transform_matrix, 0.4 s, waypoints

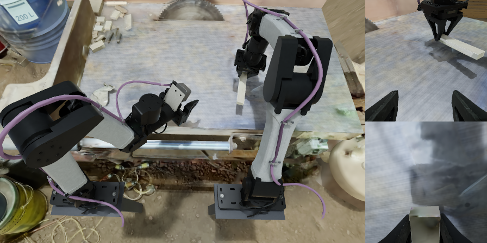R 430 -265 73, 1 1 -100, -22 -97 -2, 24. L 296 -60 128, 67 -70 -24, -72 -69 -1, 50. Camera -63 -41 726, 41 0 -91, 2 -100 0
right matrix: 0.975 -0.223 0.012 0.430 -0.223 -0.975 0.014 -0.265 0.009 -0.016 -1.000 0.073; gripper: 0.024
left matrix: 0.162 -0.724 0.671 0.296 -0.177 -0.690 -0.702 -0.060 0.971 -0.005 -0.240 0.128; gripper: 0.050

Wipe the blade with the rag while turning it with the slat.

right matrix: 0.847 -0.532 0.027 0.434 -0.532 -0.847 -0.004 -0.232 0.025 -0.011 -1.000 0.101; gripper: 0.000
left matrix: 0.115 -0.729 0.675 0.306 -0.128 -0.685 -0.718 -0.072 0.985 -0.004 -0.172 0.130
